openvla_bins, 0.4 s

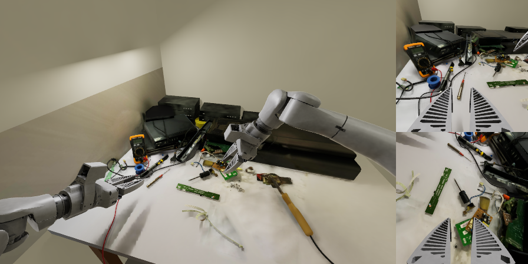R 120 142 681, -38 67 64, 2 -68 73, 49. L -238 186 617, 42 2 91, 89 19 -41, 39. Base. Camera 586, 0 -84 -54

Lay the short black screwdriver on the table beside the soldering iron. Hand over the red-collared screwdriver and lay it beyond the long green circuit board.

102 120 149 117 103 88 96 129 133 143 124 138 146 77 128 128 128
